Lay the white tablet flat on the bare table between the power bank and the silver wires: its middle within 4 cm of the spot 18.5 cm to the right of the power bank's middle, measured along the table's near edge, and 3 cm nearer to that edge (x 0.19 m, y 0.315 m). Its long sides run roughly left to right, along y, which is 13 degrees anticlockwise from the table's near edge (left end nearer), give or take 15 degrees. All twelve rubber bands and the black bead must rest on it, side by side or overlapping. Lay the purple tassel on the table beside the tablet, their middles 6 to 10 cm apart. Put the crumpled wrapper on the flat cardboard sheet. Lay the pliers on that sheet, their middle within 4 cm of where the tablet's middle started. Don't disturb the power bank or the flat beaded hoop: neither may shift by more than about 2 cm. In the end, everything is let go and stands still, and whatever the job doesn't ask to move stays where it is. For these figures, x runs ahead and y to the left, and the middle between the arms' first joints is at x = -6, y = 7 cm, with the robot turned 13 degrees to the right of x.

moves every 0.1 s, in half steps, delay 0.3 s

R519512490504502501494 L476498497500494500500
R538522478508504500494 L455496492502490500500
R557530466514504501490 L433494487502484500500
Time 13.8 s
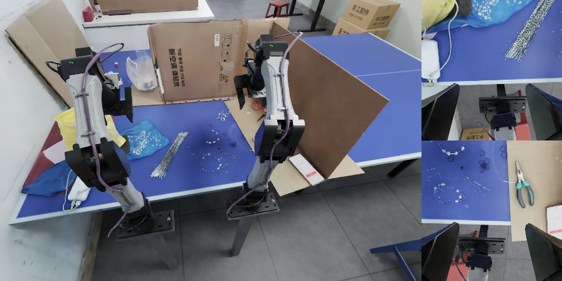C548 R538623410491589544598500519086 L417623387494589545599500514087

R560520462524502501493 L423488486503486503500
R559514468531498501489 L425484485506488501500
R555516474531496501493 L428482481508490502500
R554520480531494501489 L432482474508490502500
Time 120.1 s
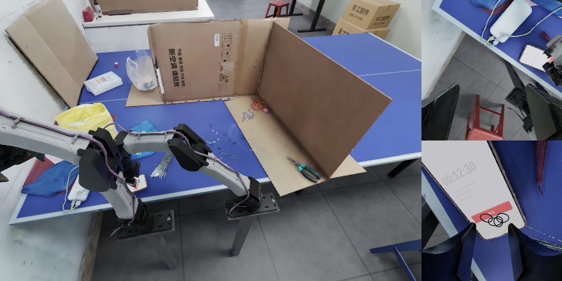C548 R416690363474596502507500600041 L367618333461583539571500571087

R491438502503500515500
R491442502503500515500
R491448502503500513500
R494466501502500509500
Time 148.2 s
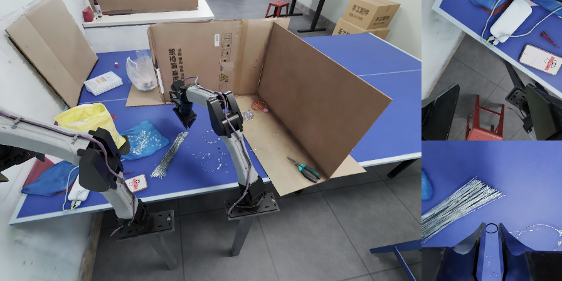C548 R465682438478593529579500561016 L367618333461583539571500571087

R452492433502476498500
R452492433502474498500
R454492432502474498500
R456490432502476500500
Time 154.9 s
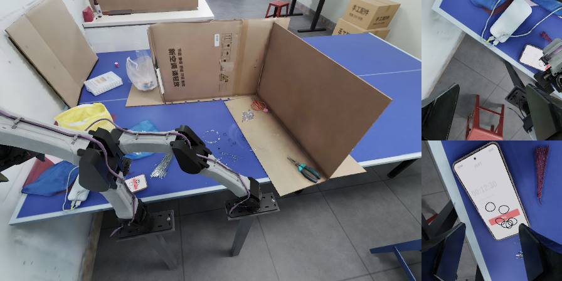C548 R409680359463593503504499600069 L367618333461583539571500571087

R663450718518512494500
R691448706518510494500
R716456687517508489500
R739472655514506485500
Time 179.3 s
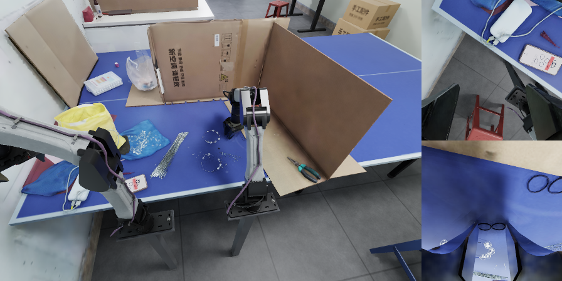C548 R523697439499600498551499414035 L367618333461583539571500571087

R501430515520500501500
R499400520529500500500
R499402520529498500500
R497408522528498502500
R494424517524498503500
R493438513518498504500
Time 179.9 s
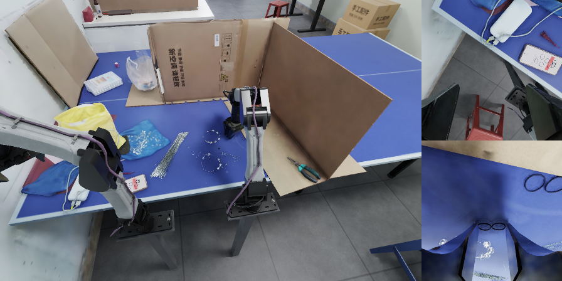C548 R524696439500600500551500414035 L367618333461583539571500571087

R493440513518498504500
R493440513518498504500
R493442513518498504500
R495452511516500504500
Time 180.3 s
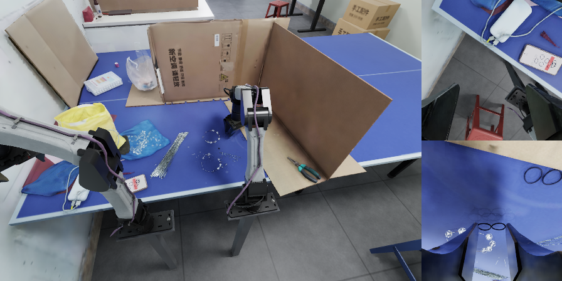C548 R524692439501600503551502414035 L367618333461583539571500571087

R496468507509500504500
R497488503
R496502501
R496502501
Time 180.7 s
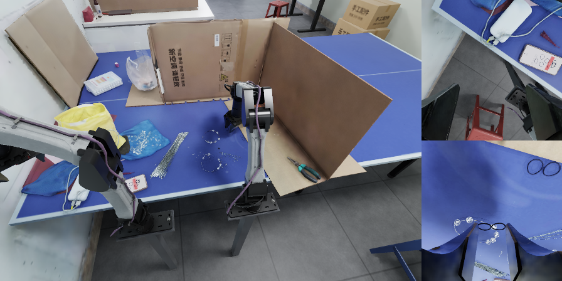C548 R524685441500600510551509415035 L367618333461583539571500571087

R496502501
R498502502
R498502502
R498502502
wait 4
R494502501500496500500
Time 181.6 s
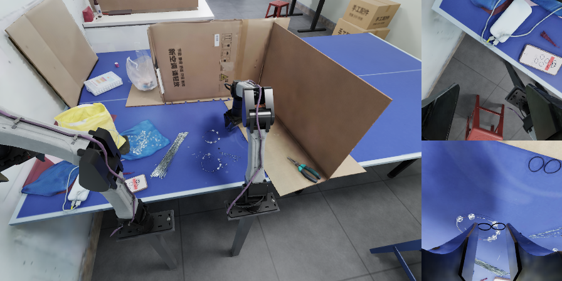C548 R524684441499599511551510415035 L367618333461583539571500571087

R490500498502494498500
R463496490506478499500
R439490480509464498500
R416482473513452499500
R407468475516448500500
R411466476518448500500
R417472477518448500500
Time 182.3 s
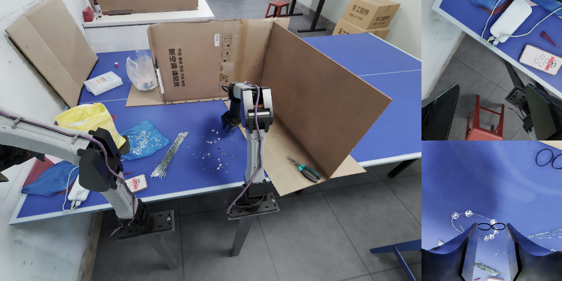C548 R519686439499599511559509420035 L367618333461583539571500571087

R418480471516448500500
R417484469515448499500
R417484467514450501500
R417484467516450502500
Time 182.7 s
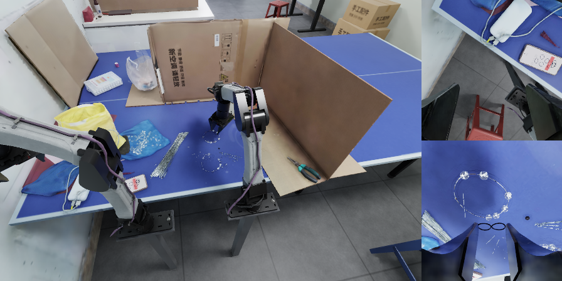C548 R504683433495599516578514439035 L367618333461583539571500571087

R418484465516450502500
R417482467516450502500
R417482467516450502500
R418482465516452504500
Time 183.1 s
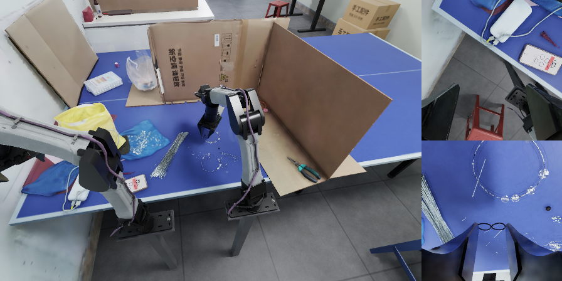C548 R491683427491598518591515462035 L367618333461583539571500571087

R418482465516452504500
R418482465516452504500
R416484462516452504500
R416484464516452504500
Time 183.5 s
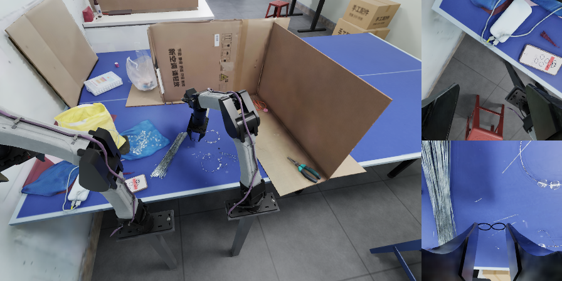C548 R478683420486597519598516487035 L367618333461583539571500571087

R413482466517452506500
R411482467517452506500
R409484469517452506500
R407486468517452506500
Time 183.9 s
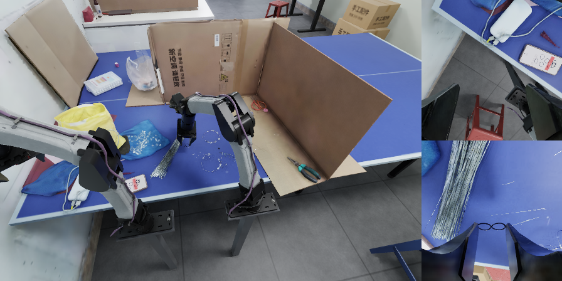C548 R466683411482596519598516512035 L367618333461583539571500571087

R408494464515454506500
R410504461514454503500
R413506459514454503500
R411506459514454503500
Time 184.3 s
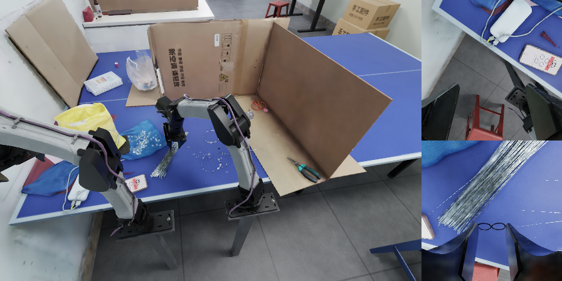C548 R454680403474595520591517537035 L367618333461583539571500571087

R411502457513454505500
R409502457513454505500
R412502453513452505500
R413504451513452505500
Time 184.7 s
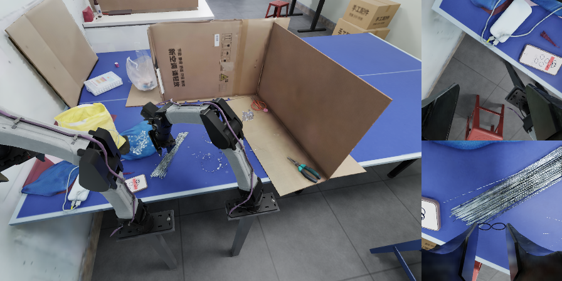C548 R443680395470594518580515558035 L367618333461583539571500571087

R416504448513452505500
R416506444513454505500
R419506442513454505500
R419506440513454505500
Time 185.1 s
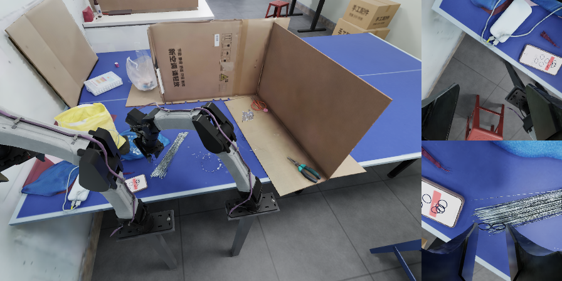C548 R431680386464592515564512576035 L367618333461583539571500571087

R419508440513454505500
R424510439513454505500
R428516436512454503500
R431520433512452501500
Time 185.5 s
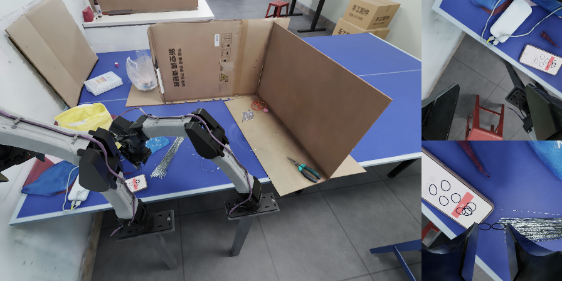C548 R420680376459590512544509589035 L367618333461583539571500571087

R434526429511452498500
R438534428511452496500
R456542441510460494500
R470548452506468493500
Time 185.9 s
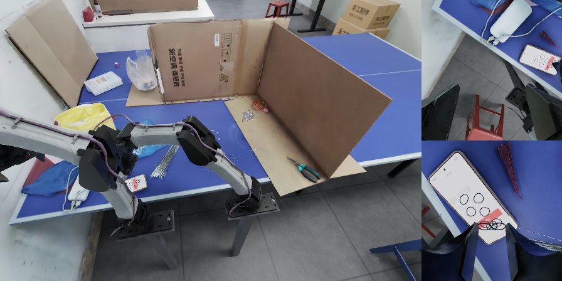C548 R408680366454588507523504597035 L367618333461583539571500571087

R488548473504480491500
R495546487502490490500
R497538493502494492500
R495534493499496494500
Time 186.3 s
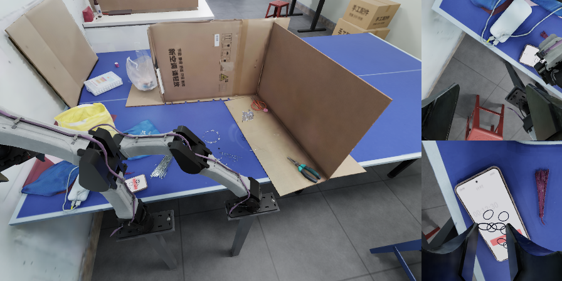C548 R402684357454589502504500600035 L367618333461583539571500571087

R495528493501496496500
R494524492
R494520492500496498514
R493520494500496498510
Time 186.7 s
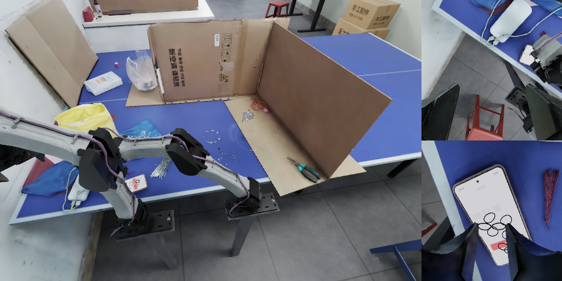C548 R402688356457590501502500600035 L367618333461583539571500571087

R494520492500496498505
R494520492
R494518492
R493510494
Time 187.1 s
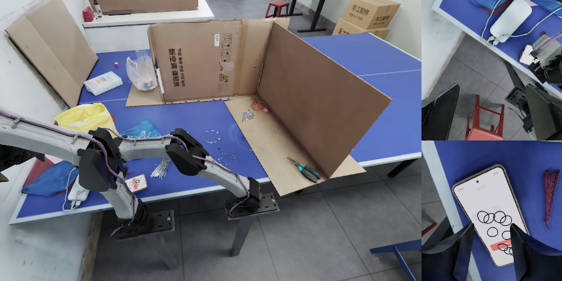C548 R402689356457590501501500600046 L367618333461583539571500571087

R493500496
R490476500501500506500
R491462502500500508500
R491438502501500513511
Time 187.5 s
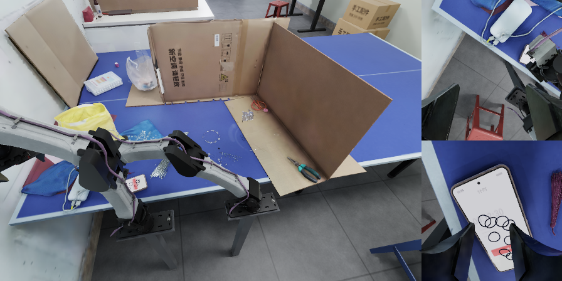C548 R402692356459591500500500600045 L367618333461583539571500571087

R489414502502500517511
R491416502502502517507
R491418502502502517500
R494422501501502515500
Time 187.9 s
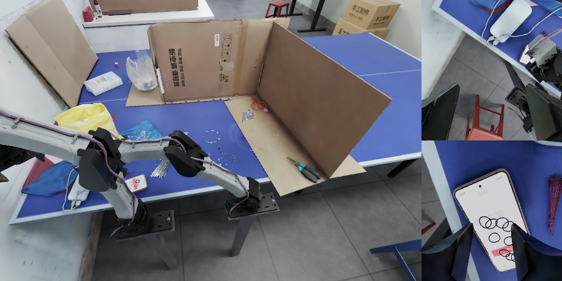C548 R401691356457590500500500600052 L367618333461583539571500571087

R496430501501502513500
R496436501501502513500
R498438502502502511500
R498442500502502511500
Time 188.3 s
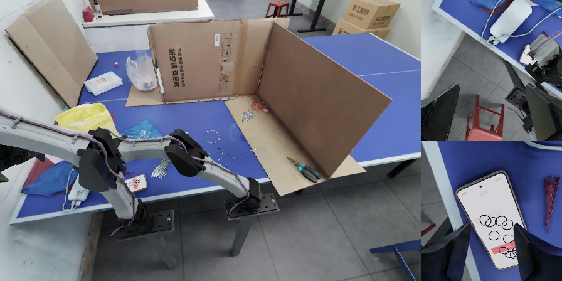C548 R400688356455589501500499600055 L367618333461583539571500571087

R500458500501502506500
R502482500
R504504501
R504512501
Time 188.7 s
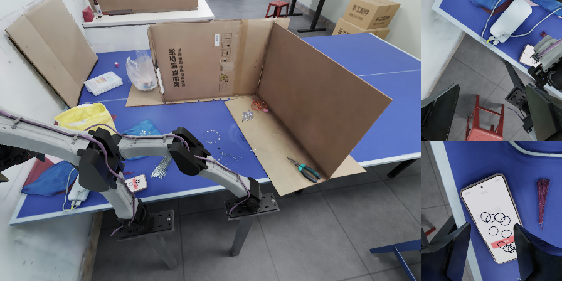C548 R399681356451587501500499600056 L367618333461583539571500571087

R502512500
R500510502
R500510502
R500510502
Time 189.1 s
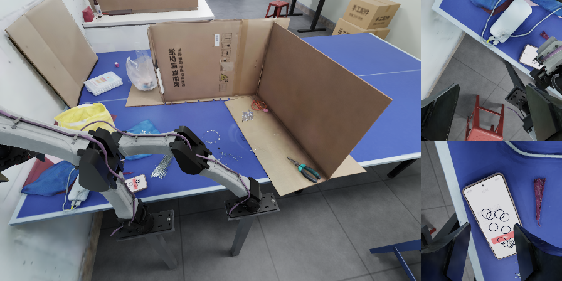C548 R400679356450587501500499600056 L367618333461583539571500571087

R500510502
R500508502
R500508502
R500508502
R502508511500502500500
R511510533498510498500
R525510571495524497500
R544514613491540494500
R570516658486558491500
R597510686484574490500
R621500698481584492500
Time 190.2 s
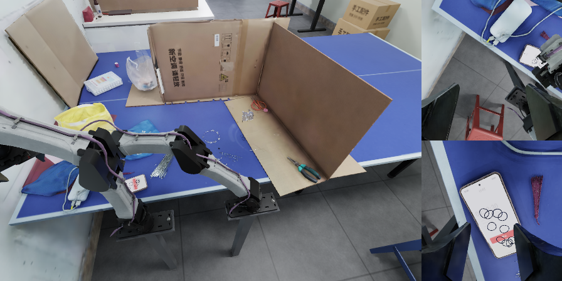C548 R401679359451587502505500600056 L367618333461583539571500571087

R647490698479592493500
R671480693479600495500
R696478684476608497500
R720482669476614497500
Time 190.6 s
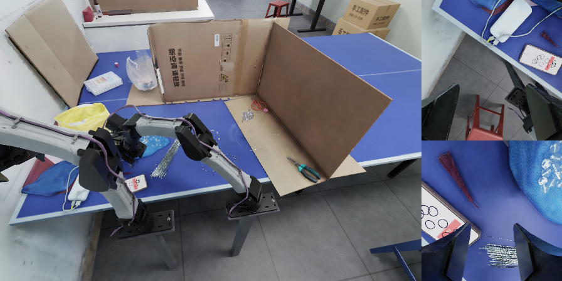C548 R415685390460591512542507590056 L367618333461583539571500571087

R739488647474618496500
R751490621474620496500
R755490596476620497500
R756492567476620499500
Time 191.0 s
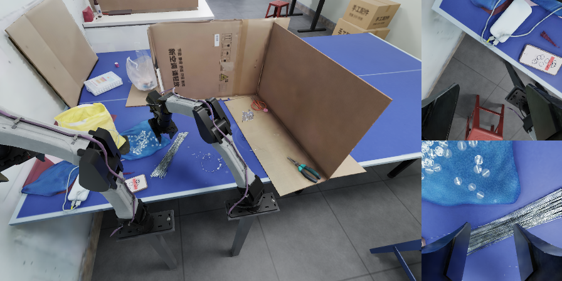C548 R445684423471594521585515551056 L367618333461583539571500571087

R750492539478616499500
R739492514478612499500
R720492491480606499500
R699492472482598500500
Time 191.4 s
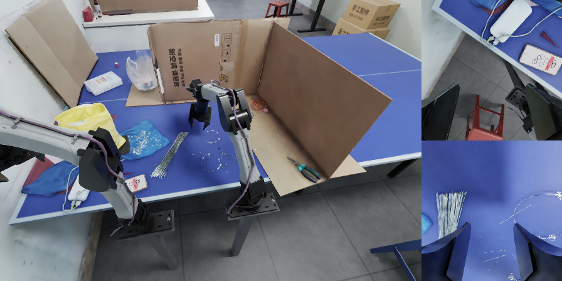C548 R486685444485596523597518487056 L367618333461583539571500571087

R674494458482588500500
R647494452484578500500
R618494449485564501500
R588494448488550499500
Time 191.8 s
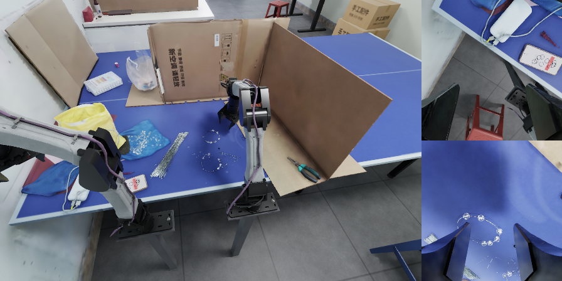C548 R523685447495598519575516435056 L367618333461583539571500571087

R557494456490534500500
R529492464492520498500
R513492468493510496500
R507492469493504496500
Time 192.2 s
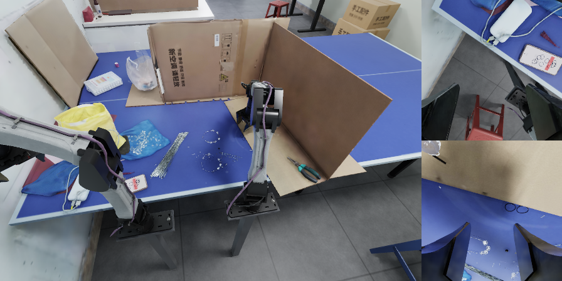C548 R542686444499599515549514414056 L367618333461583539571500571087

R508492467493504496500
R510492467493502496500
R508492467493502496500
R508492473495502497500
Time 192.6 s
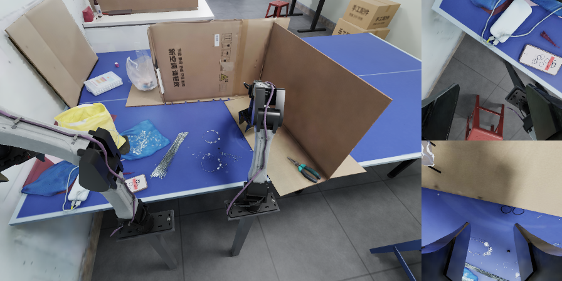C548 R544686444499599515544514411056 L367618333461583539571500571087

R506496483
R504500491
R501504496
hold
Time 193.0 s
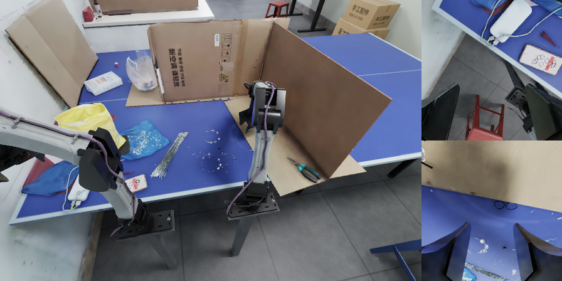C548 R544684441501599513544511411056 L367618333461583539571500571087

hold
hold
R499524496493502503500
R498540491487506503500
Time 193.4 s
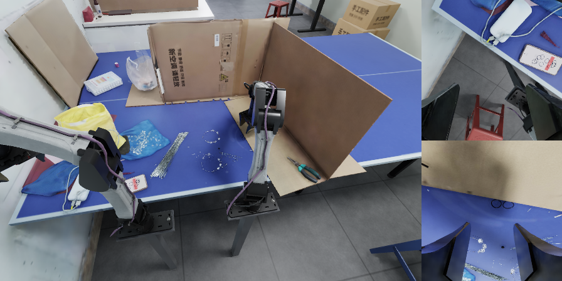C548 R544684440501599512543510411056 L367618333461583539571500571087

R497554487485508503500
R495558487483508502500
R495564485481504504500
R496562489483502502500
R498556489485500503500
R498552489485500503500
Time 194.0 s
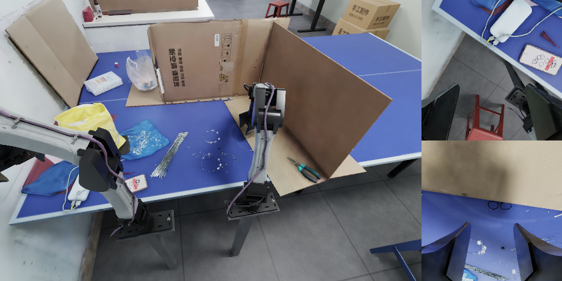C548 R544687439501600509541508409056 L367618333461583539571500571087

R498550489485500503500
R496552489485500503500
R498550489487500503500
R498544491487500501500
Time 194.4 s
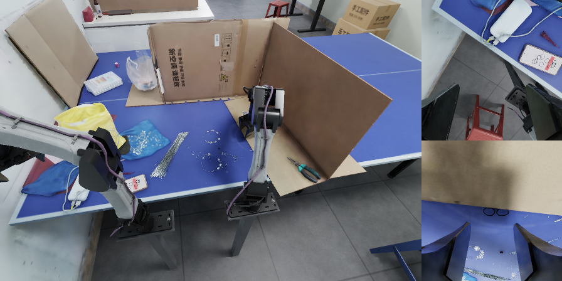C548 R544691438500600504540504408056 L367618333461583539571500571087

R497538493489500502500
R497536493491500502500
R497532495491500502500
R497532495491500502500
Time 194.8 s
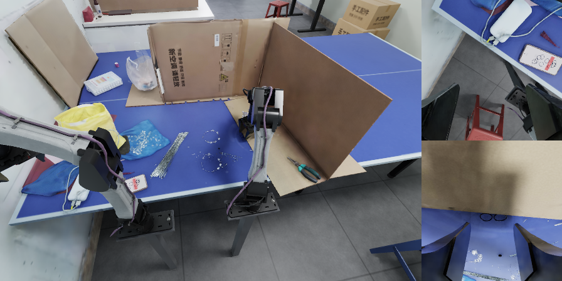C548 R544694437500600502540501408056 L367618333461583539571500571087

R497532495491500502500
R498526498494500501500
R498514502
R500506502
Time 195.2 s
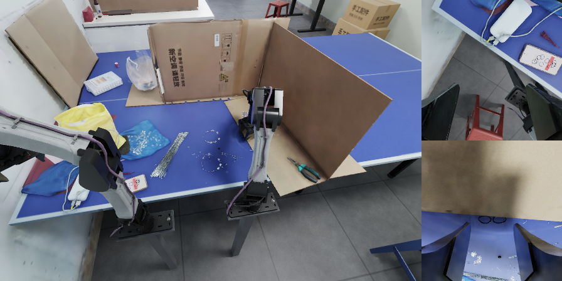C548 R544695437500600501540500408056 L367618333461583539571500571087

R502506502
R502506502
R500506502
R499506504
R500506502
R502506502
R502506502
R500506502
R500506502
R502506502500500500495
R502506502500500500495
R502506502500500500494
R502506500498500500494
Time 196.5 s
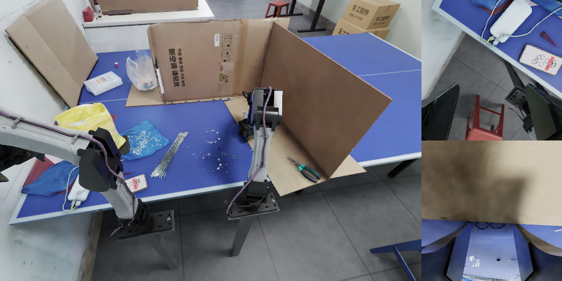C548 R544697436500600498540498408055 L367618333461583539571500571087

R502504498498500500494
R500504498498500500494
R500504498498500500494
R500504498498500500494
